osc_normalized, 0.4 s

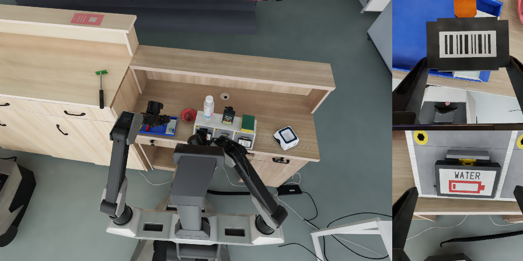R 418 -32 74, 84 -8 -53, -9 -100 1, 96. L 498 208 94, 50 -14 -85, 18 -95 26, 76. Camera -152 -27 1104, 51 3 -86, 6 -100 -1

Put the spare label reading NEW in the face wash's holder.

[0.027, 0.012, 0.220, 0.044, -0.154, 0.424, -0.84, -0.110, -0.193, 0.172, -0.292, 0.251, 0.187, 0.34]
